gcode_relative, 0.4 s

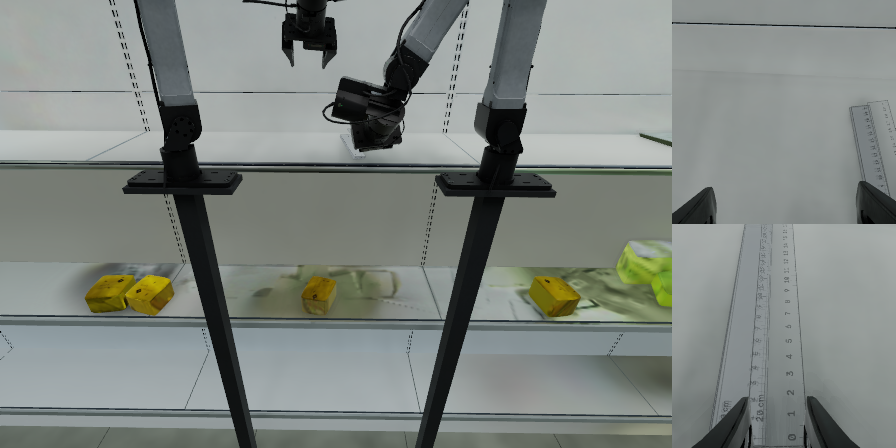R 149 -69 38, 83 11 -55, 17 -98 7, 27. L 221 73 207, 65 14 -75, 12 -99 -8, 68. Camera -614 -1 255, 87 1 -50, 1 -100 0

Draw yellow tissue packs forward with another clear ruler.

T1 G91 G1 X0.4 Y3.9 Z-9.6 A0.2 B-0.1 C-0.1 S16.3
T2 G91 G1 X0.0 Y0.0 Z0.0 A0.0 B0.0 C0.0 S68.4
